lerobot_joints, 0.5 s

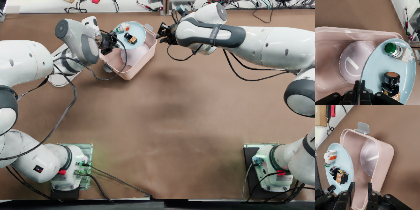R joints 39 27 5 -99 49 160 21, 571 40 254, 24 65 -72, -25 -68 -69, 24. L joints -29 4 4 -135 -44 169 -37, 564 268 217, 41 -34 -85, 65 -54 53, 2. Camera -46 37 1051, 32 2 -95, 0 -100 -2
{"right_j1.pos": 39.0, "right_j2.pos": 26.6, "right_j3.pos": 5.1, "right_j4.pos": -99.2, "right_j5.pos": 48.8, "right_j6.pos": 159.9, "right_j7.pos": 21.2, "right_grip.pos": 28, "left_j1.pos": -29.2, "left_j2.pos": 4.1, "left_j3.pos": 3.5, "left_j4.pos": -135.0, "left_j5.pos": -43.8, "left_j6.pos": 168.5, "left_j7.pos": -36.5, "left_grip.pos": 3}

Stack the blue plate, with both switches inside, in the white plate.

{"right_j1.pos": 39.0, "right_j2.pos": 26.6, "right_j3.pos": 5.1, "right_j4.pos": -99.2, "right_j5.pos": 48.8, "right_j6.pos": 159.9, "right_j7.pos": 21.2, "right_grip.pos": 28, "left_j1.pos": -28.6, "left_j2.pos": 10.6, "left_j3.pos": 2.0, "left_j4.pos": -132.4, "left_j5.pos": -49.1, "left_j6.pos": 170.5, "left_j7.pos": -31.8, "left_grip.pos": 0}
